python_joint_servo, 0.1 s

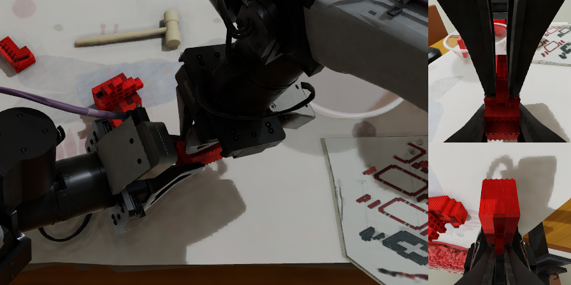R joints 34 104 76 -52 -22 103, 271 -17 103, -7 40 -91, -92 -37 -9, 7. L joints -33 117 22 78 33 16, 273 -10 59, 37 -89 -24, -93 -36 -10, 24. Camera -13 -7 699, 43 -5 -90, -2 -100 4
right.servo_j([0.592, 1.809, 1.323, -0.902, -0.381, 1.797])
right.gripper.move(0.007)
left.servo_j([-0.568, 2.048, 0.387, 1.360, 0.581, 0.275])
left.gripper.move(0.024)

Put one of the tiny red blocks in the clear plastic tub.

right.servo_j([0.594, 1.770, 1.340, -0.880, -0.411, 1.795])
right.gripper.move(0.000)
left.servo_j([-0.569, 2.065, 0.379, 1.265, 0.564, 0.275])
left.gripper.move(0.000)
